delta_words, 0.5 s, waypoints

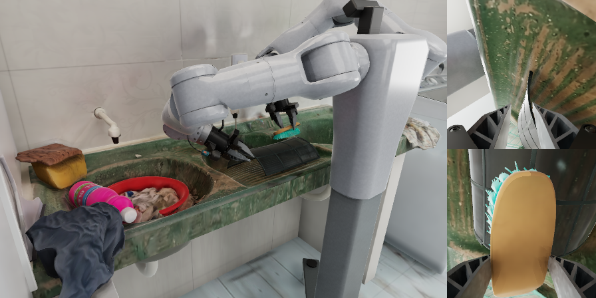R 250 359 1100, 36 93 -4, -65 28 71, 47. L 86 386 883, 88 48 1, -43 79 44, 22. Camera 454, 0 38 93, 100 0 0

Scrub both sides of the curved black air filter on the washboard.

R left 1 up 2 away 1 tipaway 0 close 34 L up 3 away 3 tipaway 0 open 2
